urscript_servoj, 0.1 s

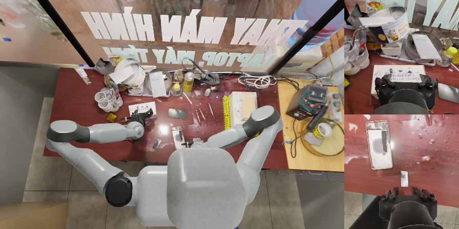R joints 18 54 -104 129 143 13 59, 175 -114 42, 0 1 -100, 12 -99 -1, 39. L joints 153 36 -74 -115 -113 -21 -48, 477 217 122, 70 -2 -71, 9 -99 12, 89. Camera 64 28 1342, 29 0 -96, 0 -100 0
servoj([0.3095, 0.9454, -1.8204, 2.2454, 2.4996, 0.2254, 1.0324]) # right
rq_move(145) # right
servoj([2.6690, 0.6290, -1.2993, -2.0156, -1.9716, -0.3639, -0.8330]) # left
rq_move(0) # left

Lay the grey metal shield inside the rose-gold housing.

servoj([0.3038, 0.9479, -1.8145, 2.2256, 2.5061, 0.2107, 1.0271]) # right
rq_move(146) # right
